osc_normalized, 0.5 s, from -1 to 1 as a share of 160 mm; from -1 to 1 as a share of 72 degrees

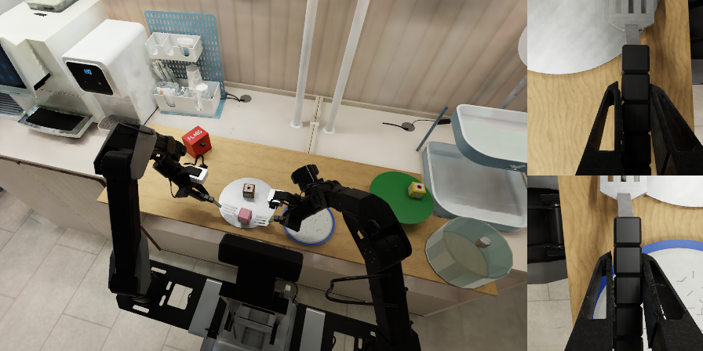R 302 -1 107, 0 47 -88, 100 -3 -1, 16. L 310 272 117, -3 -60 -80, -100 5 0, 16. Camera -95 -41 904, 56 15 -82, 26 -97 0

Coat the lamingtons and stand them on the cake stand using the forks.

[-0.044, 0.053, -0.042, 0.005, 0.001, -0.028, 1.00, 0.018, -0.050, 0.004, 0.001, -0.003, -0.031, 1.00]
